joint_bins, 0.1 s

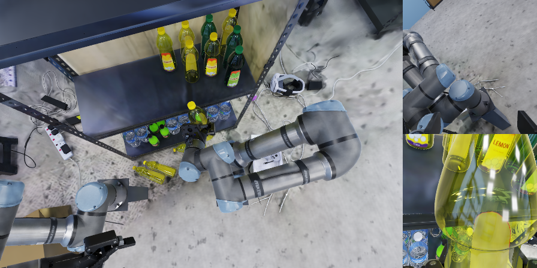R joints 13 -42 -143 -115 44 107, 305 -164 773, 78 -17 -60, 0 -96 28, 68. L joints -190 -45 -105 -70 100 27, -138 19 1138, 4 -77 -64, -83 33 -45, 87. Camera 3 -151 1677, 26 -1 -97, -4 -100 0

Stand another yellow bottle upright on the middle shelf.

111 128 126 151 115 112 83 128 128 128 128 128 128 254
